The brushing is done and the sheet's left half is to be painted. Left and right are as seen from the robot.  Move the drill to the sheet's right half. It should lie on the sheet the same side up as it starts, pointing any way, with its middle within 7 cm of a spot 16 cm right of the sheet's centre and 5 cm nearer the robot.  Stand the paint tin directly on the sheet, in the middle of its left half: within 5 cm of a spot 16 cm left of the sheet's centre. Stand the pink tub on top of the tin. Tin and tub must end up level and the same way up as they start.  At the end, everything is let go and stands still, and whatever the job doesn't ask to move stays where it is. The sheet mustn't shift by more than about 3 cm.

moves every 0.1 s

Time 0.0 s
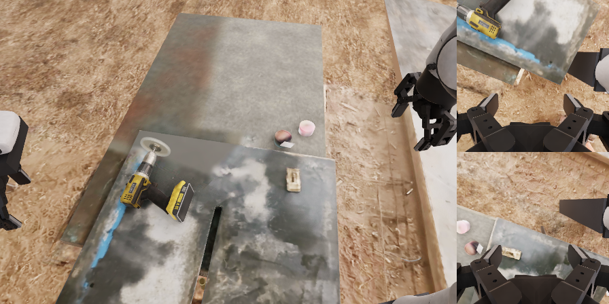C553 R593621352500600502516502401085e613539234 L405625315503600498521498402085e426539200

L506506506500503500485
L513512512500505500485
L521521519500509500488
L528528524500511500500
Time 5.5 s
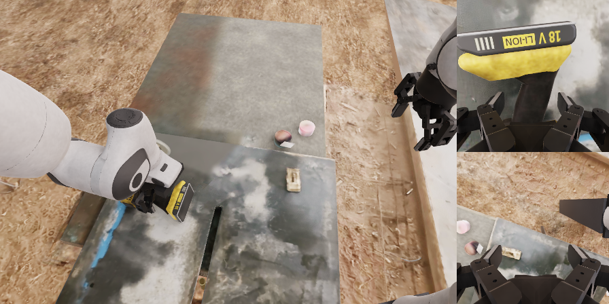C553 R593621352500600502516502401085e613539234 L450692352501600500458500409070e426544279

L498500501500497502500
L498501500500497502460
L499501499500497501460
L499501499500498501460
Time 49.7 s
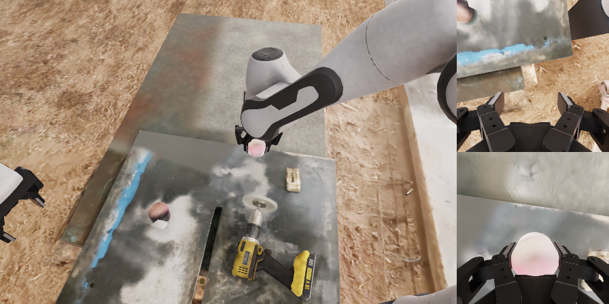C553 R520684389500600497600500495048e580551317 L396644315500600500461500408070e415536205

R467495472503500500490
R467495472503500500490
R467495472
R467495472
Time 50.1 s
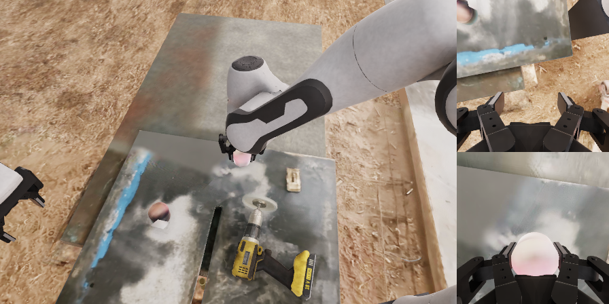C553 R510684381500600497600500495048e576551314 L396644315500600500461500408070e415536205

R467495472
R466494472
R465494474
R464494475
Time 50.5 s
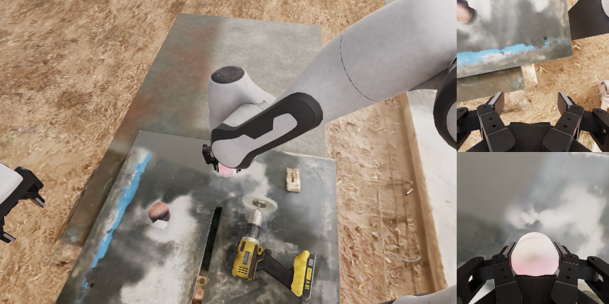C553 R498683370500600498600500495048e572551311 L396644315500600500461500408070e415536205

R463494475
R463495476
R462496476
R461497476
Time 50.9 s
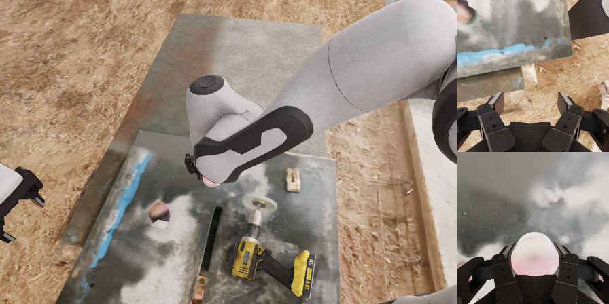C553 R488681362499600499600501495048e569551308 L396644315500600500461500408070e415536205

R461499477
R460500477
R459501477
R459502477
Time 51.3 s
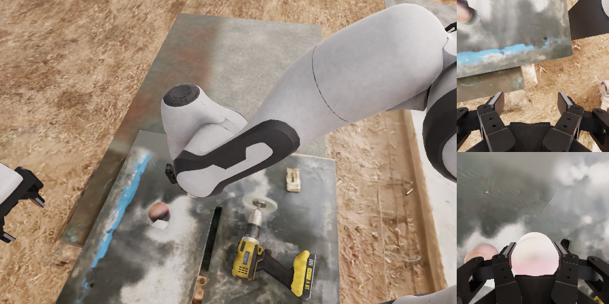C553 R476679352499600499600501495048e564552306 L396644315500600500461500408070e415536205

R458502477
R457502477
R458502478
R468503486
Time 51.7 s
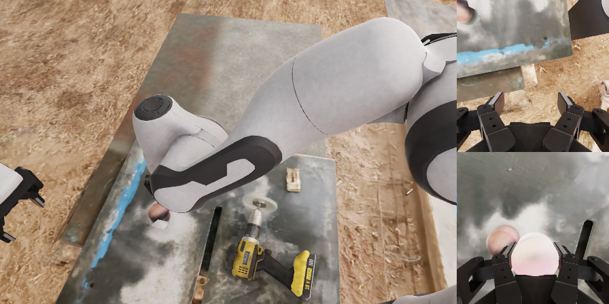C553 R465678344499600499600501495048e559555304 L396644315500600500461500408070e415536205

R472503489
R476503492
R477503493
R478502493
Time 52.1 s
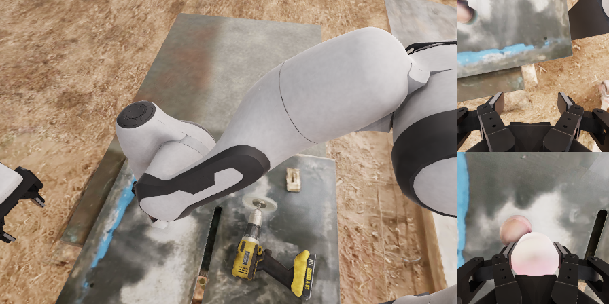C553 R459678340499600499600501494048e556557303 L396644315500600500461500408070e415536205

R480503494
R482503495
R484503497
R486503497
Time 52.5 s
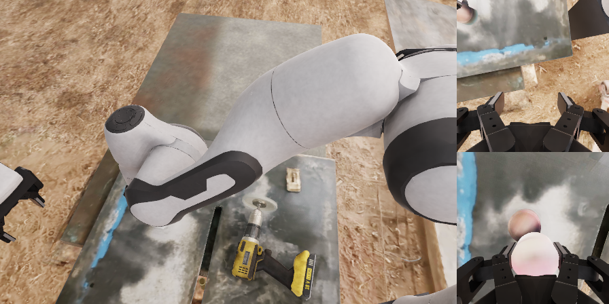C553 R455678337499600499600501494048e555559303 L396644315500600500461500408070e415536205

R486503498
R487503497
R488503498
R490503500
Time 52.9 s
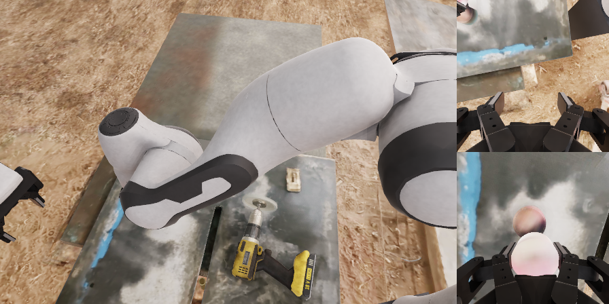C553 R453678336499600499600501494048e553560302 L396644315500600500461500408070e415536205

R492503501
R494503503
R494503503
R495503503
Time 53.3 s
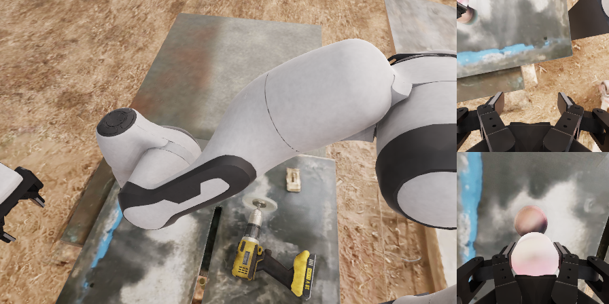C553 R452678336500600499600500495048e553560302 L396644315500600500461500408070e415536205

R495502502
R496502501
R498501501
hold
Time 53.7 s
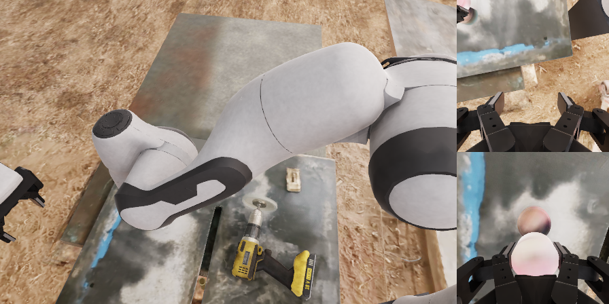C553 R451679336500600499600500495048e552562303 L396644315500600500461500408070e415536205

hold
hold
hold
hold
hold
